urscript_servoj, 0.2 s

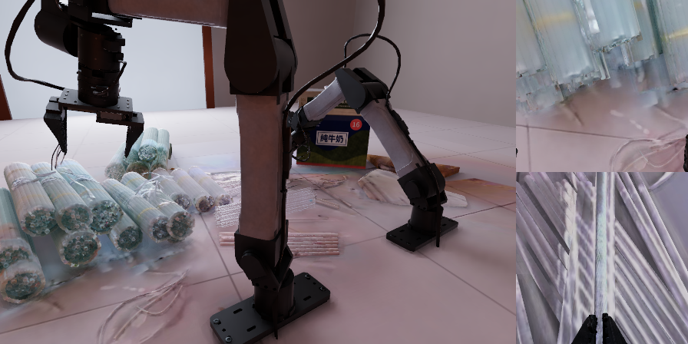R joints -2 135 99 -30 -49 -62, 521 -108 37, 29 74 -60, 94 -34 4, 6. L joints 35 90 98 -80 2 46, 271 408 241, 27 15 -95, -17 -96 -20, 93. Camera -311 456 383, 78 -52 -34, -55 -83 0
servoj([-0.0345, 2.3579, 1.7329, -0.5215, -0.8557, -1.0877]) # right
rq_move(239) # right
servoj([0.6151, 1.5687, 1.7066, -1.3899, 0.0394, 0.8066]) # left
rq_move(2) # left

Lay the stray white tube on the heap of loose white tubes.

servoj([-0.0464, 2.3593, 1.7071, -0.5351, -0.8916, -1.0841]) # right
rq_move(255) # right
rq_move(0) # left
